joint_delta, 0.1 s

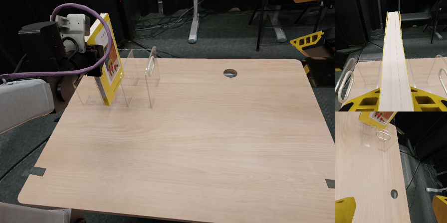R joints -13 92 98 -70 -58 -102, 361 -173 327, 42 77 -48, 81 -8 59, 78. L joints 11 76 41 18 11 4, 417 274 225, 96 -2 -28, -3 -100 -1, 17. Camera -70 -1 554, 65 14 -74, 12 -99 -8

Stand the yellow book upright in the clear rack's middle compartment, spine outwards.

R500500500500500500501 L483574513593476487483
